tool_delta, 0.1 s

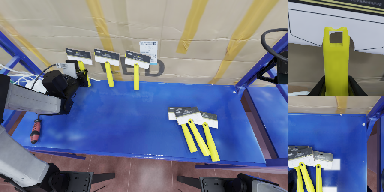R 357 245 212, 1 87 49, 100 0 -2, 98. L -318 460 434, 9 23 97, 100 -1 -9, 24. Camera 550, -1 85 52, 100 1 0

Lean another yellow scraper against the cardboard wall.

R500500500 L501502502499500500496
